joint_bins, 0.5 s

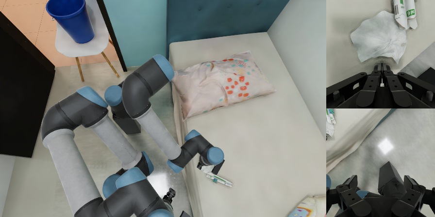R joints -238 -134 122 -78 -89 -17, 218 -336 764, 2 1 -100, -66 -75 -2, 85. L joints -233 -56 98 -131 -90 -9, 483 -174 472, 0 0 -100, -70 -71 0, 1. Camera 235 -224 1492, 5 39 -92, 99 -13 0

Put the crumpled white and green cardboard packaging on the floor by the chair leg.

128 128 128 128 128 128 255 125 160 48 177 128 93 154
